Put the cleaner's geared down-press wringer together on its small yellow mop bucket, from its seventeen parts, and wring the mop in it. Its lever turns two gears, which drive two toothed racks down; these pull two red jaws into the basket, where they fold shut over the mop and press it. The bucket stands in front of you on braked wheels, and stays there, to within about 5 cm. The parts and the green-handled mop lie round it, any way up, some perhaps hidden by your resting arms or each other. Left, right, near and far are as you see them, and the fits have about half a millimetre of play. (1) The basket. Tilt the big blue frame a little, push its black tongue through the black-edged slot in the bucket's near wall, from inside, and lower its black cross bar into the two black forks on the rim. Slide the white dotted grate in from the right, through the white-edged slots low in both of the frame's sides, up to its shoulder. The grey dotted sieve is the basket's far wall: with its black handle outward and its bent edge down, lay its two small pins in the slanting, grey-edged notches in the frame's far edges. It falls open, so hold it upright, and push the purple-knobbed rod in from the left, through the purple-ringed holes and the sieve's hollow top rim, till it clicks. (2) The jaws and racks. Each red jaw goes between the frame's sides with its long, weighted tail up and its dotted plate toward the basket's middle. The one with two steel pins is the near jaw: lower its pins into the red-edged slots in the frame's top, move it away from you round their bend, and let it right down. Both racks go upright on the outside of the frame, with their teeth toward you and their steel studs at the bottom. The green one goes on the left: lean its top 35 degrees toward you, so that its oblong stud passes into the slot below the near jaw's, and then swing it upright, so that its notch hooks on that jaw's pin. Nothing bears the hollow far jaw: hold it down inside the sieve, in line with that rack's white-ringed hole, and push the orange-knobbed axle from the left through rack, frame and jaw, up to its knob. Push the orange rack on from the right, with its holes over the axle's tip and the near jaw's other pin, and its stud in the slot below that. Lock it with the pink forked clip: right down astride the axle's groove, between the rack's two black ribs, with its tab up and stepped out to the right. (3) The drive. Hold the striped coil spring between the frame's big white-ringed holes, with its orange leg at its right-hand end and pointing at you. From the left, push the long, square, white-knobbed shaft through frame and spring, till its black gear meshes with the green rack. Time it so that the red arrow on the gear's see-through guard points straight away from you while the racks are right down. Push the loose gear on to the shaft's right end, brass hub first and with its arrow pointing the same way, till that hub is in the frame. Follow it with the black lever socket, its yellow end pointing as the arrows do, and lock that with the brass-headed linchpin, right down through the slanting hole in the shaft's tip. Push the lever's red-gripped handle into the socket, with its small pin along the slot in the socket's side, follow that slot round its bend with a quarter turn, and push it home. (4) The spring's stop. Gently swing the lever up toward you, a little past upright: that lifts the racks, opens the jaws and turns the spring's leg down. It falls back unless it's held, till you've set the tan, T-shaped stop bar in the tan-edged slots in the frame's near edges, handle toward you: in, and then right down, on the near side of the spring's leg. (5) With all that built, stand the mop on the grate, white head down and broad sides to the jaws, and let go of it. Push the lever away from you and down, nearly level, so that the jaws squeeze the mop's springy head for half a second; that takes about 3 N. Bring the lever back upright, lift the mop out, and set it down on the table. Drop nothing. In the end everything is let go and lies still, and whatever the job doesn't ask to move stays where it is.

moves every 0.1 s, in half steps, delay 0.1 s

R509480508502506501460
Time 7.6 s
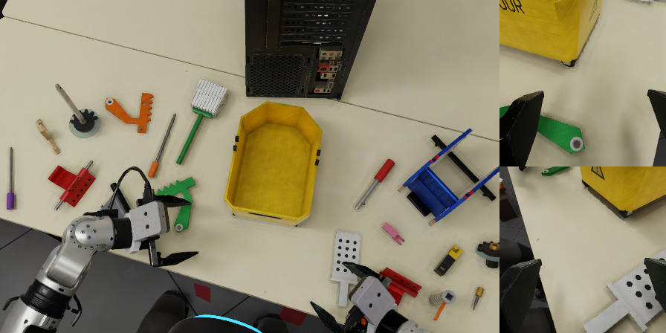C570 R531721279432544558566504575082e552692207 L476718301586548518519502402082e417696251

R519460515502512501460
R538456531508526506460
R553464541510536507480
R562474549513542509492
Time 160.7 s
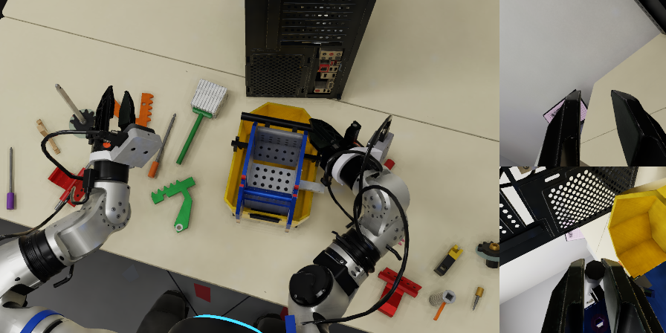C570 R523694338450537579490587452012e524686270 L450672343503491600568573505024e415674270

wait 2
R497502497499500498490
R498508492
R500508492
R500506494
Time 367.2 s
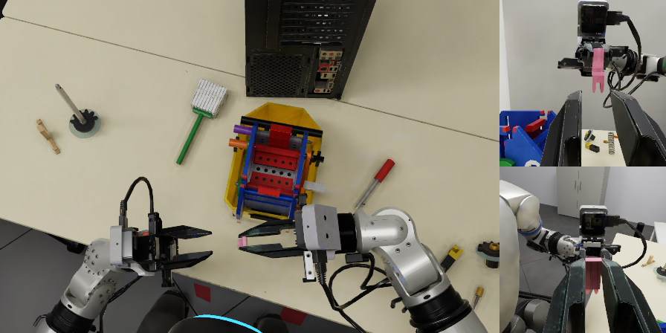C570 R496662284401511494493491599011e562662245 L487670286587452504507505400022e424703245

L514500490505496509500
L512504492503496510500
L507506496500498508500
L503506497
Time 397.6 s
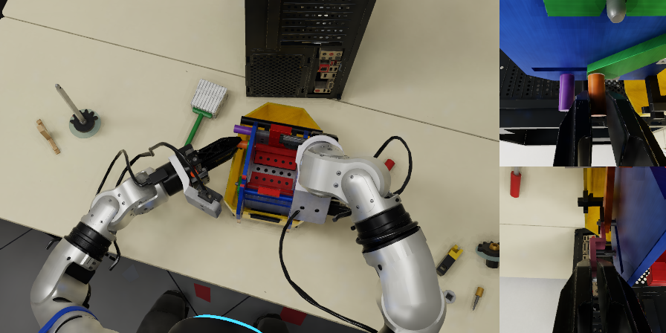C570 R526685325511587548402501520004e544649266 L496694332586500551501600499012e429696273

R494500500 L503500497
L503500497
L503500497
L503500497
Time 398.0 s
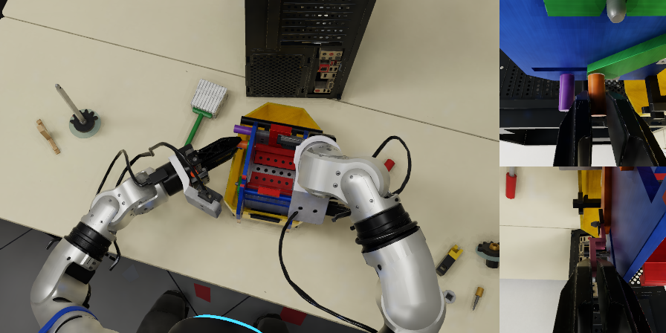C570 R524685325509587548402500518003e544649266 L496694332586499551501600499012e429696273

L503500497
L503500497
hold
R500502500502498499497 L503500497
R500504500
R502506499 L503500497
R502510499
R502512501 L503500497
R502512501 L503500497
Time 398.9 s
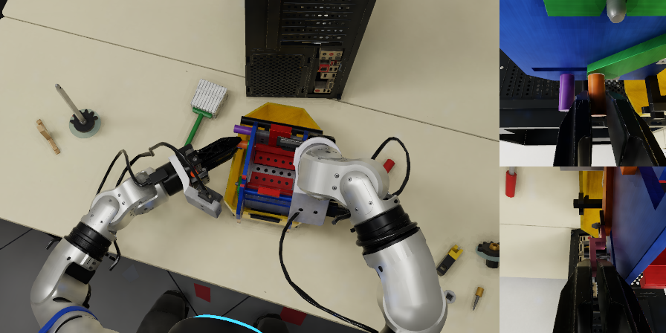C570 R525686325509587549402500517003e544650266 L496694332586499551501600499012e429696273

R502512499
R502514499 L503500497
R502516499
R502516499 L503500497
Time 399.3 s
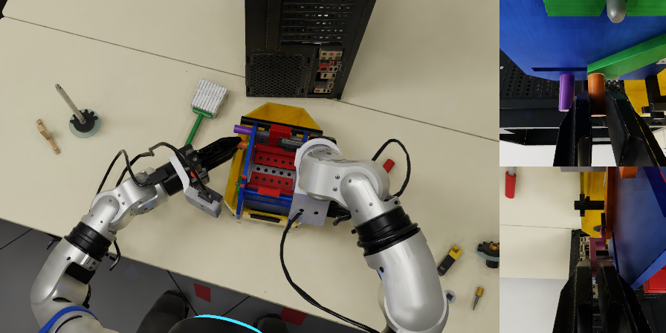C570 R525687325509587549402500518004e545650266 L496694332586500551501600499012e429696273

R500516500
R500516500
R502514499
R502514499 L503500497
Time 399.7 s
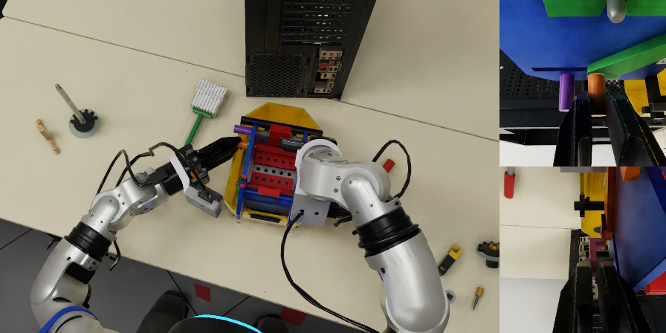C570 R525687325508586550402500517004e545650265 L496694332586500551501600499012e429696273

R502514499 L503500497
R502514499 L503500497
R502514499 L503500497
R502514499 L503500497
R502514499 L503500497
R502514499 L503500497
R502514499 L503500497
R502514499
R502514499 L503500497
R502514499 L503500497
R502514499
R502514499 L503500497
R502508499
R500502500 L503500497
R499498498 L503500497
R498494499
R498490499 L503500497
R496486499
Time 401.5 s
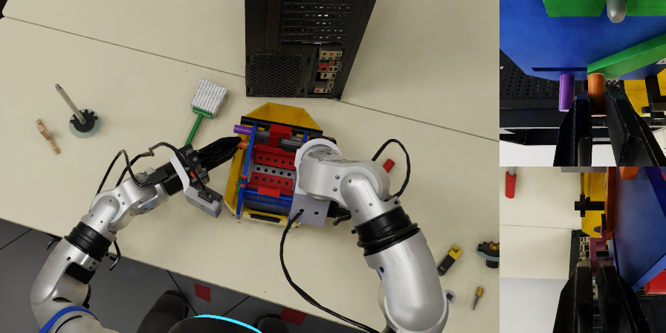C570 R525687325509587549402500517003e545650266 L496694332586500551501600499012e429696273

R498492499 L503500497
R500496500 L503500497
L503500497
hold
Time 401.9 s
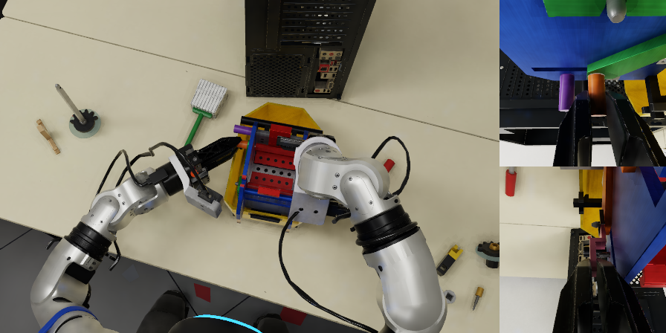C570 R524685325509587549401501517004e544649266 L496694332586500551501600499012e429696273

L503500497
L503500497
hold
L503500497
L503500497
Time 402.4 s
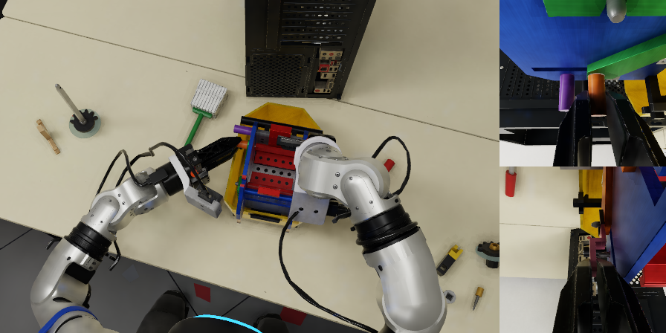C570 R524685325509587549402500517004e544649266 L496694332586500551501600499012e429696273

hold
L503500497
hold
L503500497
hold
L503500497
R499500498 L503500497
R499500498501500502497
L503500497
L503500497
R501504498
R501508498
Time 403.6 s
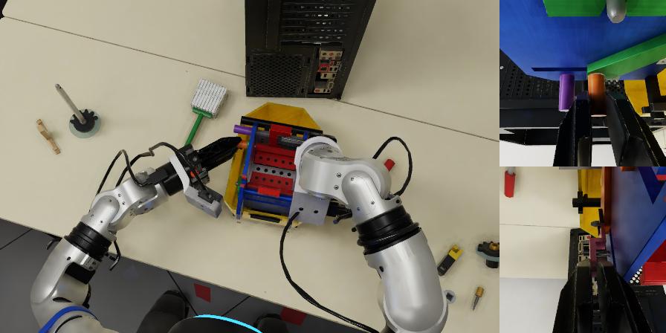C570 R524685325508587549402499518004e544649266 L496694332586499551501600499012e429696273

R502510499 L503500497
R502512499 L503500497
R502514499 L503500497
R502514499 L503500497
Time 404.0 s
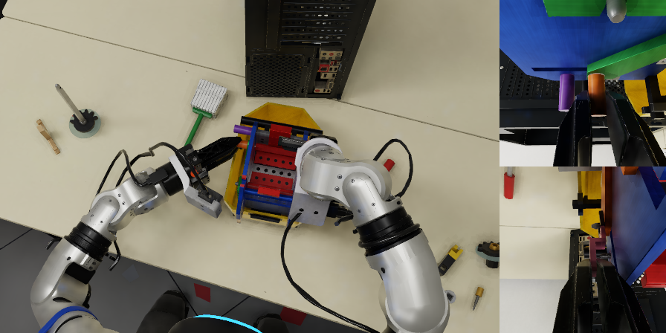C570 R525686325508587549402498518004e545650265 L496694332586500551501600499012e429696273

R501514498 L503500497
R501514498 L503500497
R501514498 L503500497
R501516498
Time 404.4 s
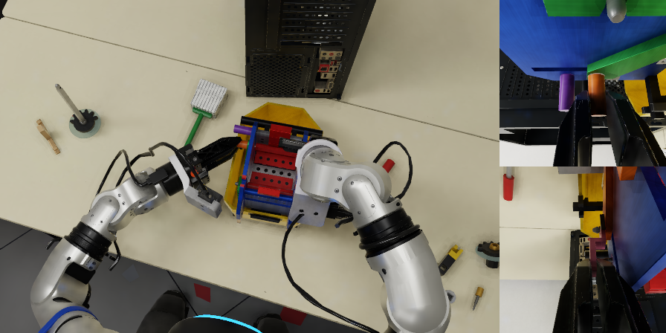C570 R525687325508586550402498519004e545650265 L496694332586500551501600499012e429696273

R499514498
R499510498
R499508498 L503500497
R499508498 L503500497
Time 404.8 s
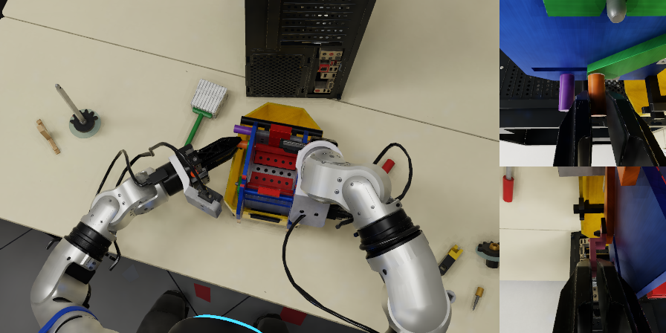C570 R525688325508586550402498519004e546651265 L496694332586500551501600499012e429696273

R499508498
R499508498 L503500497
R499508498 L503500497
R499508498 L503500497
R499506498 L503500497
R499506498
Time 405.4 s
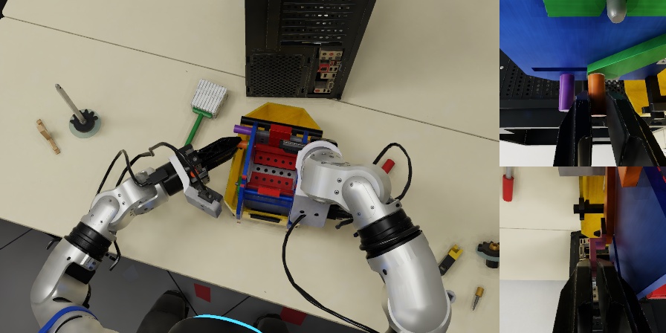C570 R525688325508586550402498518004e546651265 L496694332586499551501600499011e429696273

R499506498 L503500497
R501506498
R499506498
R499506498 L503500497
R502504499
R501506498
R501506498
R499504498
R499502498 L503500497500502500514
R499500498 L503500497500502500510
R502500499498500501514 L479500485500502500506
R501500498498500501505 L447496482
R500500500500500500505 L429478485505496509500
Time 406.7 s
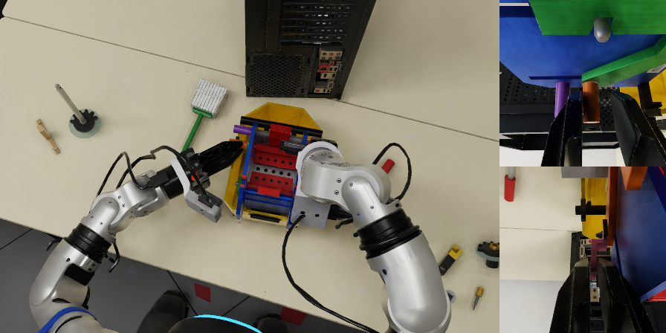C570 R525689325508587549402500518008e546651265 L495695329587501548500600499021e427695272

R498496501 L426460494507496519500
R501494502 L451462502506496513500
R501494502 L462458511509496516500
R502492501 L458452522513494525500
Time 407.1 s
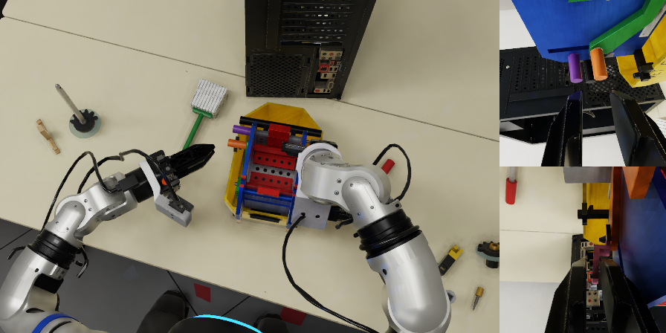C570 R526689324508587549402500518010e546651265 L485691327587508549489599502021e419689268

R501480496 L464462521510494522500
R499468488 L480478512504496507500
R497460482501502502532 L490490507
R497456482501502504532 L490490507
